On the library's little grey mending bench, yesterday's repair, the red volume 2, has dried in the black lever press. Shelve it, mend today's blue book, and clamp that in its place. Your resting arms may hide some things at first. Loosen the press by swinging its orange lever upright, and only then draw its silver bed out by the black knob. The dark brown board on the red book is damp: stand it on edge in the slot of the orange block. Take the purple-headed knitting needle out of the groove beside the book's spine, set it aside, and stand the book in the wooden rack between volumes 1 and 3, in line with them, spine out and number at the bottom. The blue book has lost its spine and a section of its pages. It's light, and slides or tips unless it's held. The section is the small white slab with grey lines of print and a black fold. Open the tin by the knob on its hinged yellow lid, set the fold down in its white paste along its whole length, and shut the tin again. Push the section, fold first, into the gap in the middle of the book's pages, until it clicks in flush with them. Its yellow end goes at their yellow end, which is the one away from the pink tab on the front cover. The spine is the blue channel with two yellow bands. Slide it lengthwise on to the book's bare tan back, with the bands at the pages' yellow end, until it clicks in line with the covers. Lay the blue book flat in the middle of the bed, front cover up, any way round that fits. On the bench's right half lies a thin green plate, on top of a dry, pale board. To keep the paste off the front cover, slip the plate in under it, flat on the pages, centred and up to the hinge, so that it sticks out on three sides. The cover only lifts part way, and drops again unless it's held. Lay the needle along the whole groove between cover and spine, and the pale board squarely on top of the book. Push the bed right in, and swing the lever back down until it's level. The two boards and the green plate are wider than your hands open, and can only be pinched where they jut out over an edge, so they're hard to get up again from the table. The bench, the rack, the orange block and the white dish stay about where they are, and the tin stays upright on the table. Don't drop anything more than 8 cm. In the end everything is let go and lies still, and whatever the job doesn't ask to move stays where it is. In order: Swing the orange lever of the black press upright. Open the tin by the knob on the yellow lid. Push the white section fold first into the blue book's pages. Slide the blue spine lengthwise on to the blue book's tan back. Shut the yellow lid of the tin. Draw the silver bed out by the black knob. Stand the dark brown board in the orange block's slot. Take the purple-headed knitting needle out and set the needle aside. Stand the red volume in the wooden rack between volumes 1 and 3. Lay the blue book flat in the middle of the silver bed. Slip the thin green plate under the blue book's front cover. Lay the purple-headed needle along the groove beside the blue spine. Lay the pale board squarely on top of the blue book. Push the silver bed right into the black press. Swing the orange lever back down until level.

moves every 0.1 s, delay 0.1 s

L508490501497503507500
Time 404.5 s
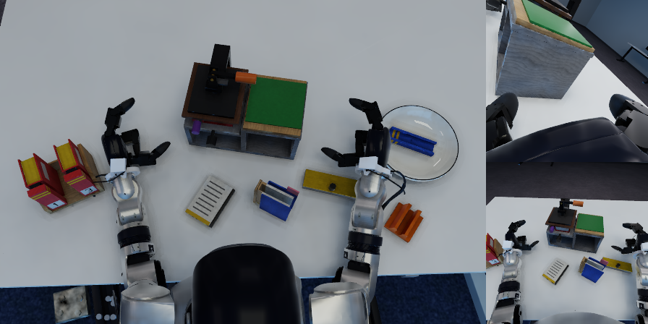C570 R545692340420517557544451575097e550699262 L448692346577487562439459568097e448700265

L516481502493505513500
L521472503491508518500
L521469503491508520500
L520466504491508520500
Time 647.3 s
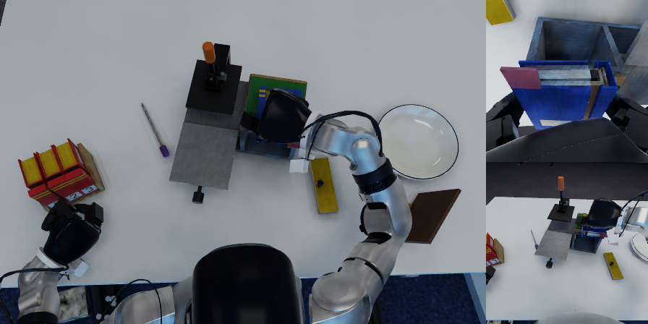C570 R517677336505590544400502507082e559670287 L411700302460545580590502544000e421668227

R499504499
R499504499
R499504499
R499504499
R499504499
R500504499
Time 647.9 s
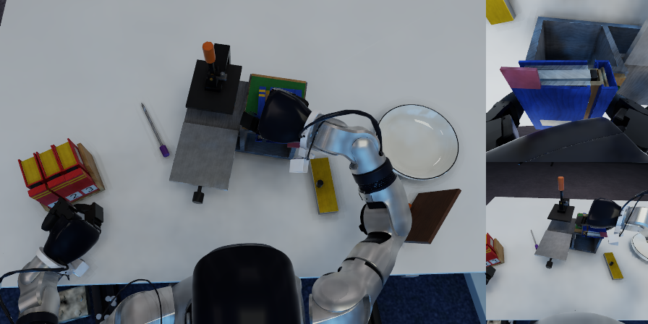C570 R516677337505590544400502507082e559670287 L411700302460545580590502544000e421668227

R500504499
R500504499
R500504498
R500504498
R500504498
R500504499
R500504499
R500500499
R500497498
R500491498
R500485499
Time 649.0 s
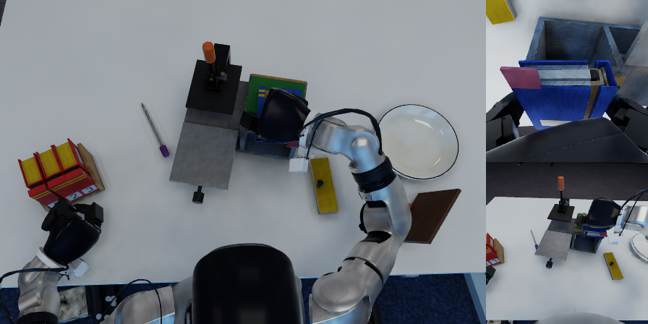C570 R517677336506590543400504507082e559669288 L411700302460545580590502544000e421668227

R490475486498501503490
R480467472497501505490
R472470464498501505490
R470475466500501504490
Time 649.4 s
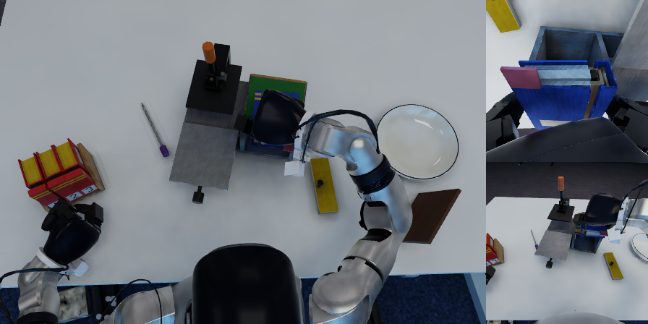C570 R513671331507592539400504508082e558667289 L411700302460545580590502544000e421668227

R472482471501502504490
R469491478503503503490
R465500483504503501490
R466502488505504500490
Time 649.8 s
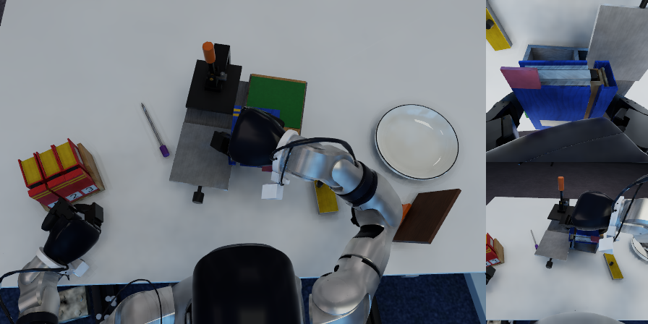C570 R502667320505592538400502508082e554668291 L411700302460545580590502544000e421668227

R469508497505505500490
R469513504504505500490
R470515509504505500490
R482508509504504501490
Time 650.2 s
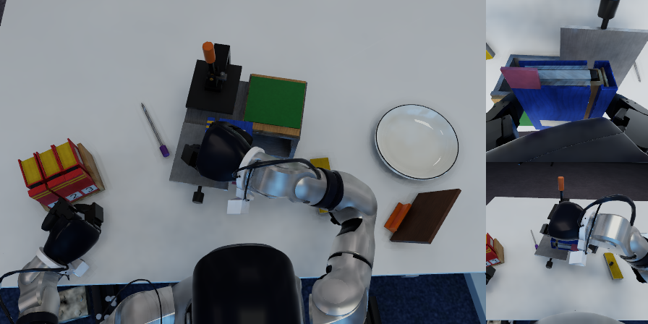C570 R490671317507591540401503511082e545671294 L411700302460545580590502544000e421668227

R487507510504503501490
R488507510503502501490
R486508510502502502490
R489506510502503502490
